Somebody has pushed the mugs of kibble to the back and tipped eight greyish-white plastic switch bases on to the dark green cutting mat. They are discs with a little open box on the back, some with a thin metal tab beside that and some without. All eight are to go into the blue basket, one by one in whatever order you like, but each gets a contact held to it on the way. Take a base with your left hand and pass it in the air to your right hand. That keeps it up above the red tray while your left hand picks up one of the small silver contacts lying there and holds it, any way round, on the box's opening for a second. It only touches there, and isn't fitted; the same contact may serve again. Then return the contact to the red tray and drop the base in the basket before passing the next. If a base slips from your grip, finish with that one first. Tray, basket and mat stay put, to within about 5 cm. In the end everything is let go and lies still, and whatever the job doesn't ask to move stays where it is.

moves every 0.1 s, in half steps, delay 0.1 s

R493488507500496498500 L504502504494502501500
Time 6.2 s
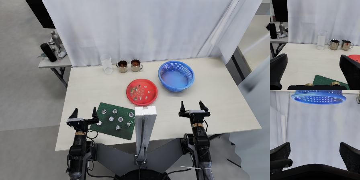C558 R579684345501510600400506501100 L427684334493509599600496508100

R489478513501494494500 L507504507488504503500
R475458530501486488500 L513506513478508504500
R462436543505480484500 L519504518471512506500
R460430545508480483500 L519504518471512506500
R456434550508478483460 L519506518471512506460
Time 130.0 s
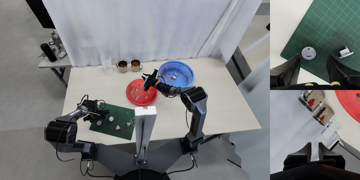C558 R511702408439527574456566439015 L436730333499600501593501537049

R484490495508498501500 L490508481
R488490497506498503500 L495508486
R492490499506500503500 L499508488
R494492499 L499508490
R494492499 L499508488
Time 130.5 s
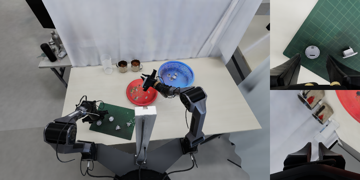C558 R510702407438527574458568440015 L435730332499600500592501539049

R494492499 L499506488
R496492500 L501506490
R498496500 L500502496
hold
hold
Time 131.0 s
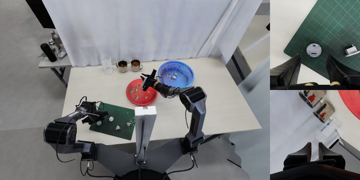C558 R509700407438524574457569442015 L435731330499600499592502539049

hold
hold
L500518502502502500500
L500538504
L500546504504502500500
L500548504
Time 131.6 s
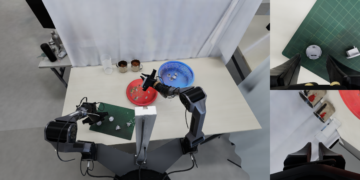C558 R509701407438524574457569442015 L435735330499600500592501539049

L500536504
L498526502
L498516502
L498510500
L498508500
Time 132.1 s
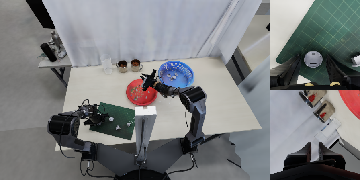C558 R509701407438524574457569442015 L435740331499600502592500539049

L498506498
L498506498
L498506498
R497502490504498494500 L500504498
R492504479509498489500 L500502500
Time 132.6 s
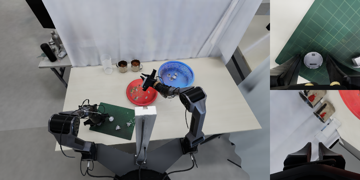C558 R509701407438525574457569442015 L435740331499600501592500539049

R485506461520494480500 L500502500500502500460
R478504446526492472500 L500502500500502500460
R477500438533492469500 L500476500500502500465
R475496436535492467500 L500452500500500500468
R479496440535492469500 L517434515500496496468
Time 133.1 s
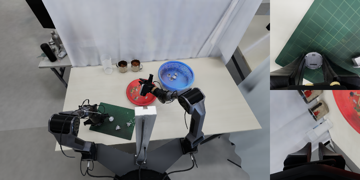C558 R505704396438525574476584451015 L435738331499600501592500538032

R481496444533492469500 L535430533499494494468
R487492461526494478500 L535444535499494492490
R487492465524496482500 L547456542499490490490
R487492465522496482500 L556464547499488488490
R485494461522494480500 L568466556499486486490
